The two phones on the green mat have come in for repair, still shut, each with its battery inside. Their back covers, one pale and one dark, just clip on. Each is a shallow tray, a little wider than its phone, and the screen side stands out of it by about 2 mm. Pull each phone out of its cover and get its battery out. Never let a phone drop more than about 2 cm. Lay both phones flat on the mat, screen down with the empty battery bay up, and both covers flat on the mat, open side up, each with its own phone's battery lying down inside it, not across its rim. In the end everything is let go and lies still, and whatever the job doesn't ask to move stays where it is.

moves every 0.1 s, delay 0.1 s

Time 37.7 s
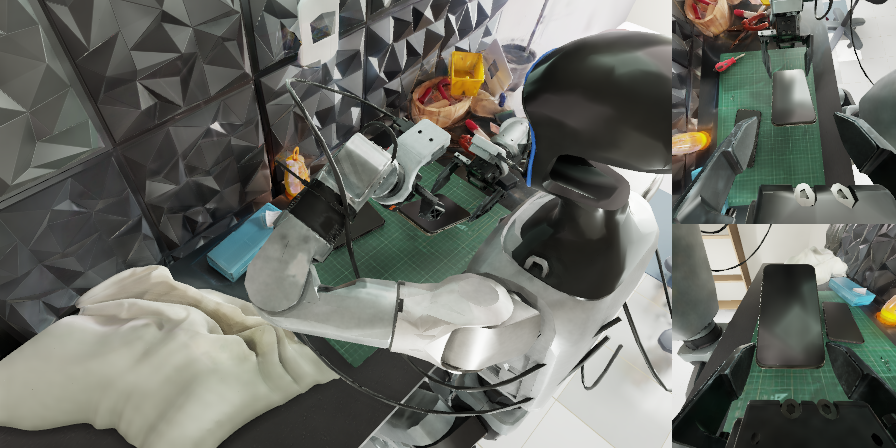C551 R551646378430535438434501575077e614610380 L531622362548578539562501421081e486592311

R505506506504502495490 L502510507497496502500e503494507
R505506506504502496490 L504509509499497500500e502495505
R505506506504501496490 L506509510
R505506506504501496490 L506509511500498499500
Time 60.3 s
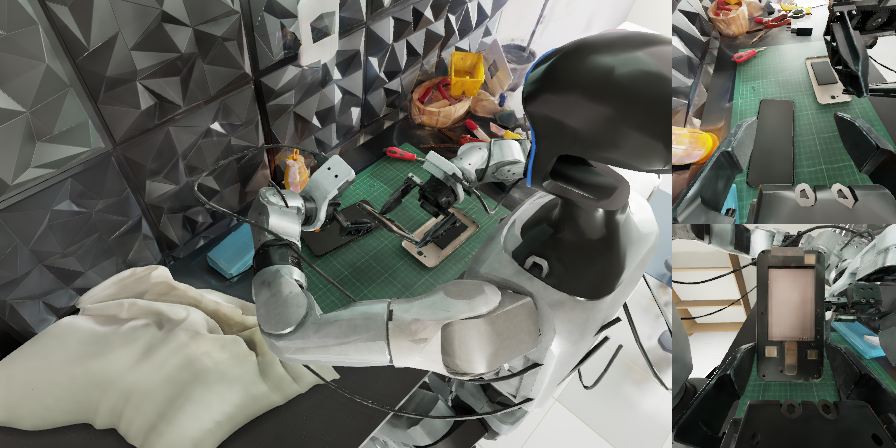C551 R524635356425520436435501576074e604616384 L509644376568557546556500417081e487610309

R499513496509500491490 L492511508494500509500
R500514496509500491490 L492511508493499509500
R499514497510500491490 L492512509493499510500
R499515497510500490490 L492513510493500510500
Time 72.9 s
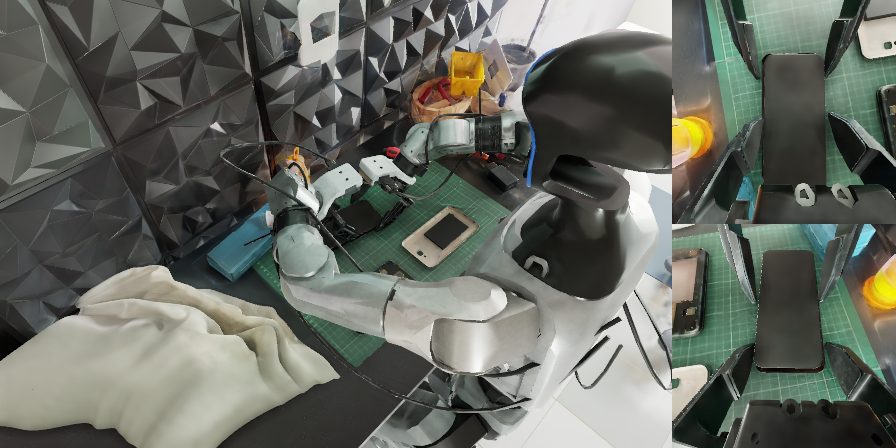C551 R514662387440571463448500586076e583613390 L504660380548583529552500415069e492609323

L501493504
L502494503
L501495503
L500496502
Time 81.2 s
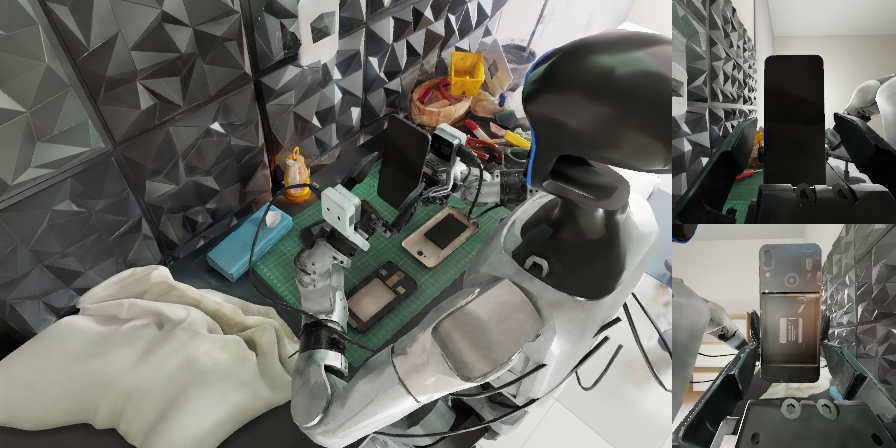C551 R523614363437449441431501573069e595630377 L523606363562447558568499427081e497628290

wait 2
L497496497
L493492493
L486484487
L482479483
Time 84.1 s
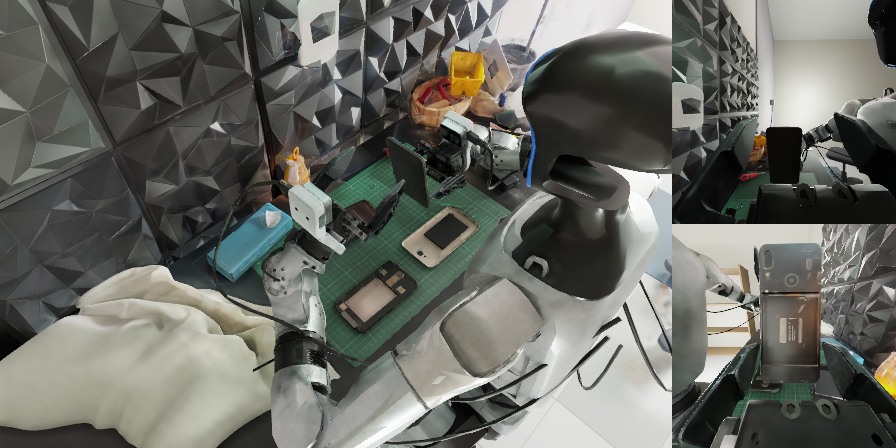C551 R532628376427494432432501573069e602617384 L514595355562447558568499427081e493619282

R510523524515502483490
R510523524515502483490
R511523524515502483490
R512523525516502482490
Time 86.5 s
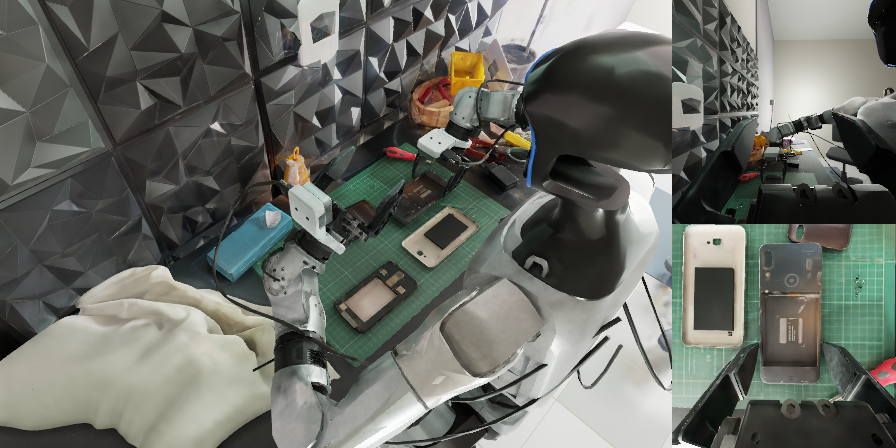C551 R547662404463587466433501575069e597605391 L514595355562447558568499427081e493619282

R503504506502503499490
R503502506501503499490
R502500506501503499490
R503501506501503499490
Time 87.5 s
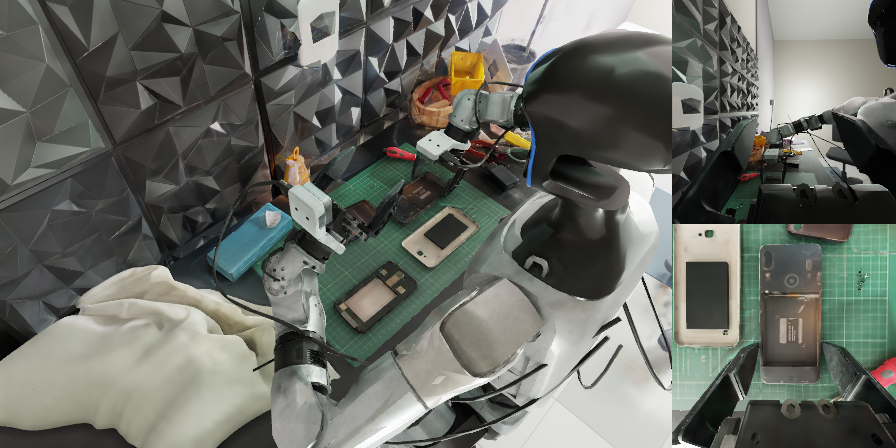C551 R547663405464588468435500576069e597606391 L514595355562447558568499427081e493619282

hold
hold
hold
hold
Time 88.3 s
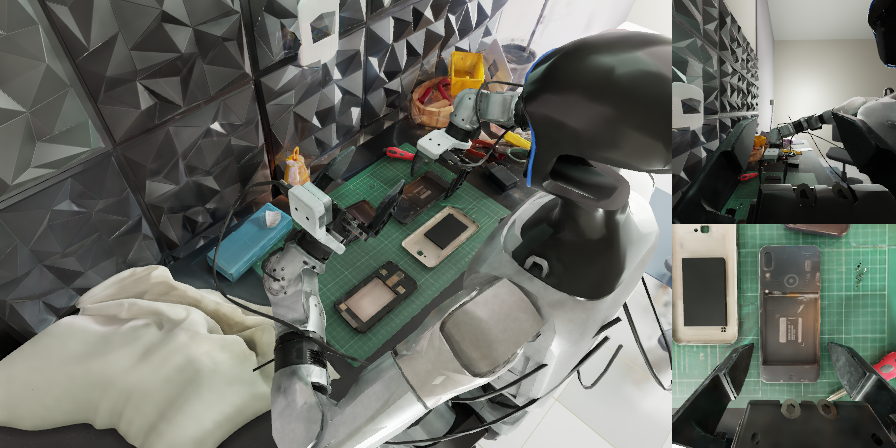C551 R548663406464588469435500576082e597606391 L514595355562447558568499427081e493619282

hold
hold
hold
R500491500
R500483500
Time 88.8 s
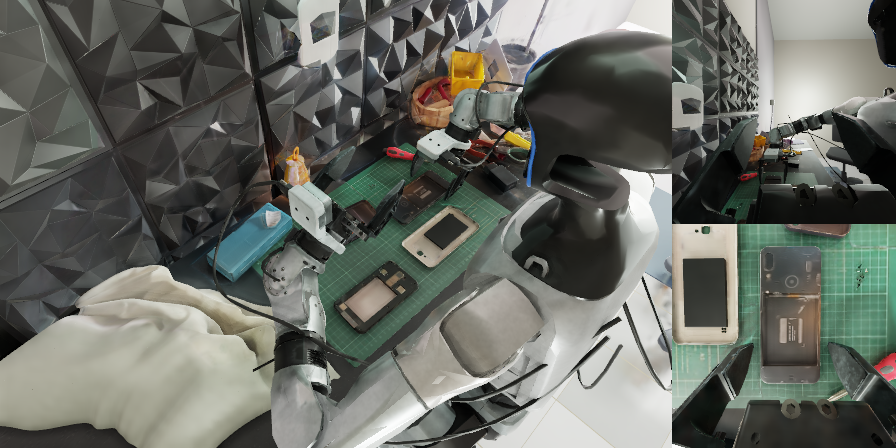C551 R548663406464588469435500576082e597605391 L514595355562447558568499427081e493619282

R502471502
R502463504
R504465506
R503472505
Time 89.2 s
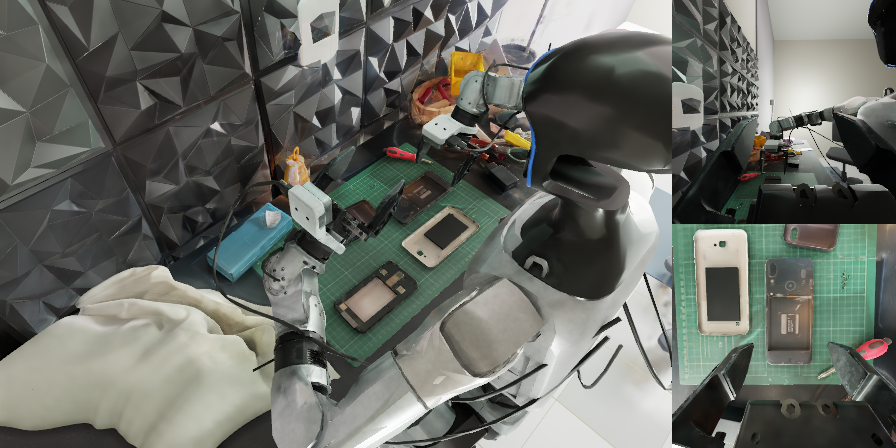C551 R550653407465589470435500576082e599600391 L514595355562447558568499427081e493619282

R501484502
R499491501
R498495500
R498496500
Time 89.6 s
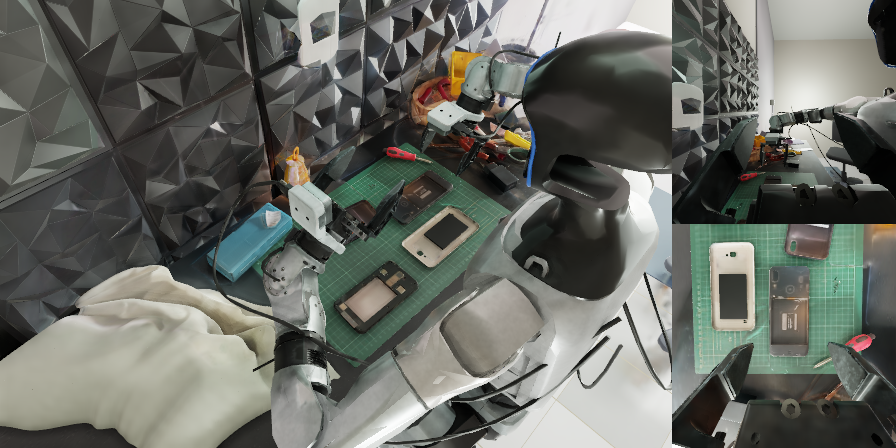C551 R551649408465589469435501576082e600598391 L514595355562447558568499427081e493619282

R497496501
R498497501
R498498500
R498498500
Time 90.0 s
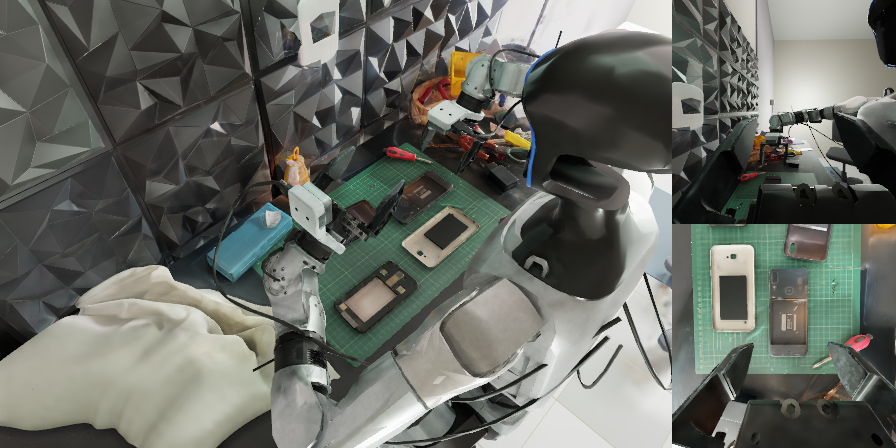C551 R551648408464588469435501576082e600598391 L514595355562447558568499427081e493619282

R499499500
hold
hold
hold
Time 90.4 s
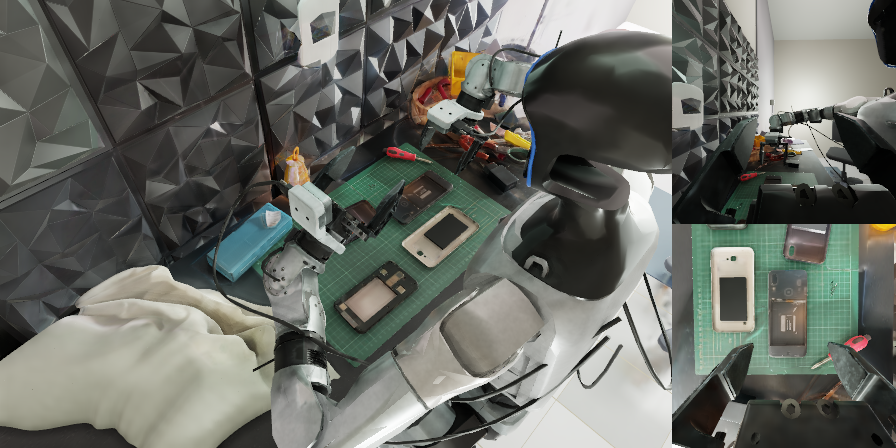C551 R551648408464588469435500576082e600598391 L514595355562447558568499427081e493619282

hold
hold
hold
hold
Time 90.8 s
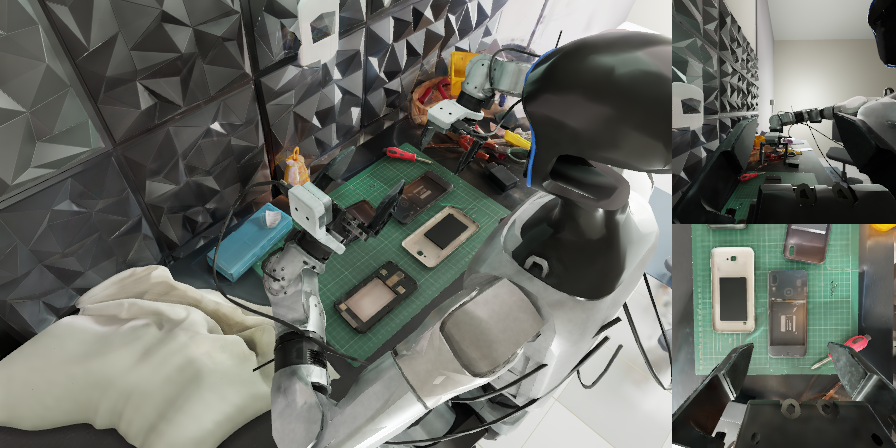C551 R551648408464588469435500576082e600598391 L514595355562447558568499427081e493619282

hold
hold
hold
hold
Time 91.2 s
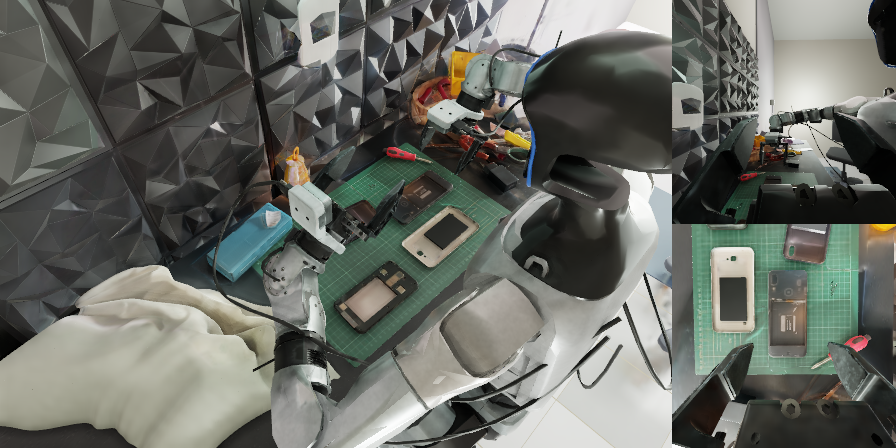C551 R551648408464588469435500576082e600598391 L514595355562447558568499427081e493619282

done
